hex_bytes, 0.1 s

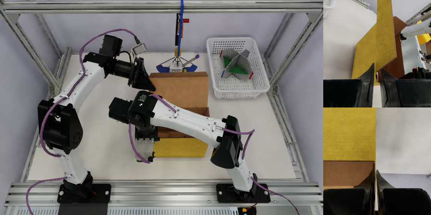R -51 748 375, 3 98 18, -100 3 0, 2. L -35 673 494, 97 21 -15, 0 -58 -81, 7. Camera 954, -1 86 51, 100 1 0

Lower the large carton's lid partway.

800800800800800800FFF7FE7CA8047D880376CEA1
